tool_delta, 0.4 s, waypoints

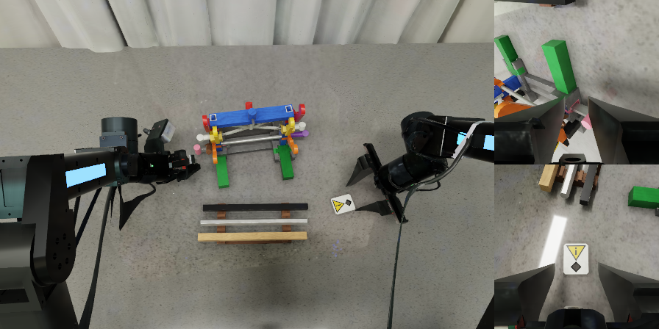R 233 713 215, -50 86 -13, -26 0 97, 53. L -118 708 277, 62 73 29, -78 62 9, 23. Camera 761, 0 93 38, 100 0 0

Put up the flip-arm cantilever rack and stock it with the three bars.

R500500500500500500501 L506514490491497498501
